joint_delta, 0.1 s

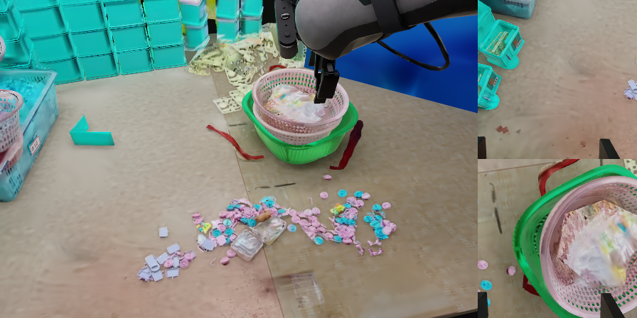R joints -5 11 12 -112 -12 138 -65, 665 -247 267, 29 -6 -96, 94 -19 29, 88. L joints 4 -63 5 -162 2 125 8, 346 352 382, 45 0 -90, -3 -100 -1, 88. Camera 60 45 712, 69 -15 -71, -22 -98 0

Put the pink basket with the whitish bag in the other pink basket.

R500510500513500499500499
